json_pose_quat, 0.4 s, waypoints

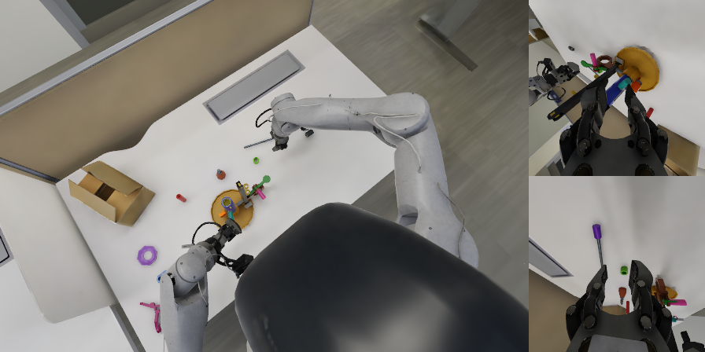R 496 -279 87, 11 2 -99, -96 24 -10, 39. L 323 50 147, 20 -62 -76, -3 77 -64, 27. Camera 189 17 1007, 24 -18 -95, -61 -79 0
{"right": {"position": [0.496, -0.279, 0.087], "rotation": [0.050, -0.615, 0.787, -0.025], "gripper": 0.039}, "left": {"position": [0.323, 0.050, 0.147], "rotation": [0.089, -0.048, 0.936, -0.336], "gripper": 0.027}}

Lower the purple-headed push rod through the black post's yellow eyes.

{"right": {"position": [0.535, -0.321, 0.052], "rotation": [0.031, -0.580, 0.811, -0.073], "gripper": 0.040}, "left": {"position": [0.298, 0.167, 0.139], "rotation": [0.141, -0.079, 0.937, -0.311], "gripper": 0.026}}
